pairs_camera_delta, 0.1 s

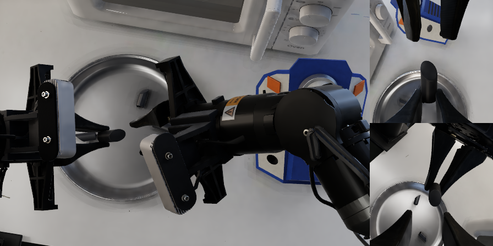R -43 15 616, -72 8 69, -32 -92 -22, 28. L -109 17 648, 73 2 69, 5 100 -8, 12. Camera 893, 0 -22 -98

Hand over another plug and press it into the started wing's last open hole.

R: position x=-13 y=+0 z=+1 rotation rx=+0.5 ry=-1.4 rz=-0.3 grip=+2 | L: position x=+0 y=+0 z=+1 rotation rx=+0.2 ry=+0.4 rz=-0.4 grip=-6
